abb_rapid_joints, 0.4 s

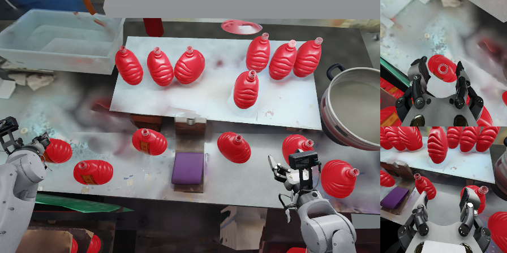R joints -98 -74 95 -121 -70 -7 34, 468 -250 198, 92 20 -34, 20 -98 -3, 82. L joints 69 -41 -79 -82 37 32 -40, 527 567 156, 64 39 -66, 53 -85 0, 64. Camera 245 39 923, 40 0 -92, 1 -100 0
T_ROB_R: MoveAbsJ [-97.6,-73.8,94.6,-120.6,-70.3,-6.6,34.1], vmax, fine, tool0;
T_ROB_R: g_MoveTo 82.0;
T_ROB_L: MoveAbsJ [68.5,-40.7,-78.9,-81.8,37.0,32.0,-39.6], vmax, fine, tool0;
T_ROB_L: g_MoveTo 64.4;

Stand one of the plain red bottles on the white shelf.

T_ROB_R: MoveAbsJ [-85.2,-65.2,99.6,-112.9,-58.7,-12.5,50.9], vmax, fine, tool0;
T_ROB_R: g_MoveTo 79.9;
T_ROB_L: MoveAbsJ [72.8,-36.8,-81.7,-90.0,35.8,36.3,-43.6], vmax, fine, tool0;
T_ROB_L: g_MoveTo 80.3;
